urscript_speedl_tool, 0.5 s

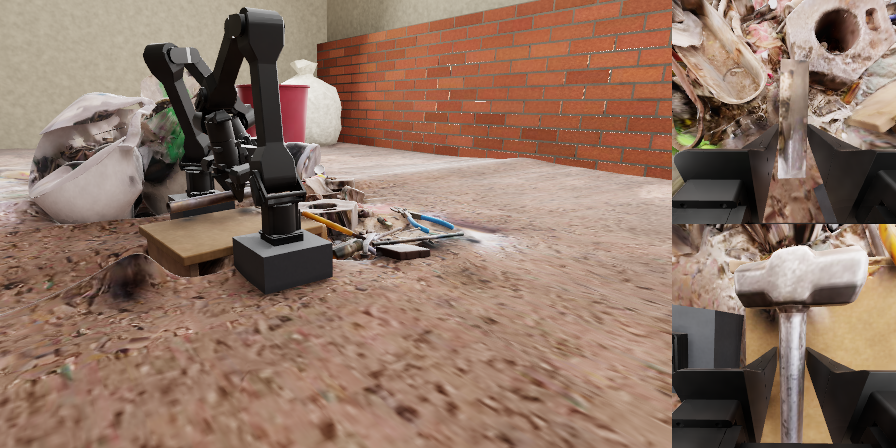R -247 223 1057, 12 97 20, 66 8 -75, 27. L -235 228 1344, 42 90 8, 9 5 -99, 28. Camera 480, 0 27 96, 100 0 0

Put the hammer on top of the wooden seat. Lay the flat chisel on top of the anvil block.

speedl(in_tool([-0.021, 0.006, -0.003, 0.06, 0.00, -0.01]), a=5) # right
rq_move(255) # right
speedl(in_tool([0.000, 0.000, 0.000, 0.00, 0.00, 0.00]), a=5) # left
rq_move(255) # left
